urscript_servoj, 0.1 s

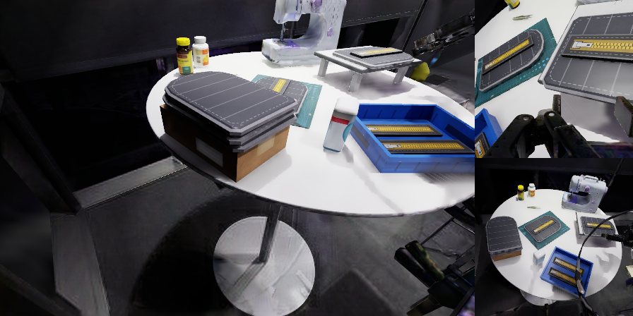R joints -36 23 -4 -118 76 120 82, 584 -256 133, 66 51 -55, 30 -85 -44, 58. Camera 289 508 273, 64 -44 -63, -54 -84 4
servoj([-0.6355, 0.3962, -0.0625, -2.0526, 1.3346, 2.1010, 1.4292])
rq_move(85)

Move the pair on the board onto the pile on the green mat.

servoj([-0.6560, 0.3711, -0.0485, -2.1390, 1.5184, 2.1217, 1.5029])
rq_move(87)
